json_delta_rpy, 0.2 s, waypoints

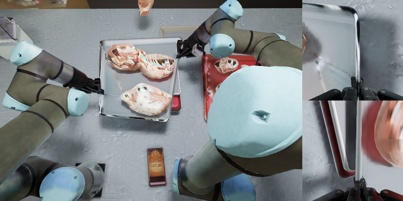R 591 -143 151, 10 45 -89, 17 87 46, 3. L 377 232 159, 6 -41 -91, -12 90 -41, 5. Camera 80 -11 767, 39 1 -92, 1 -100 -1

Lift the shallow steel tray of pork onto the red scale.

{"right": {"position": {"x": -0.7, "y": -22.9, "z": -13.1}, "rotation": {"roll": 0.1, "pitch": 0.5, "yaw": -0.1}, "grip": 0.00}, "left": {"position": {"x": 0.8, "y": -23.3, "z": -6.9}, "rotation": {"roll": 0.1, "pitch": -0.4, "yaw": 0.0}, "grip": 0.00}}
